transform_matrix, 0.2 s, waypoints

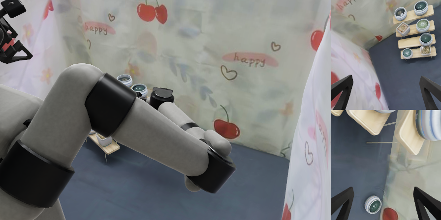R 521 -36 211, 52 37 -77, 76 21 62, 78. L 272 257 492, 76 2 -65, -31 -86 -39, 89. Camera -208 -458 818, 71 39 -58, 48 -88 0
right matrix: -0.391 0.759 0.521 0.521 0.903 0.208 0.375 -0.036 0.176 0.617 -0.767 0.211; gripper: 0.078
left matrix: 0.572 -0.313 0.758 0.272 -0.502 -0.864 0.023 0.257 0.648 -0.394 -0.652 0.492; gripper: 0.089

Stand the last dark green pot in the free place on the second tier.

right matrix: -0.177 0.827 0.534 0.530 0.927 -0.043 0.373 -0.055 0.331 0.561 -0.759 0.196
left gripper: 0.090
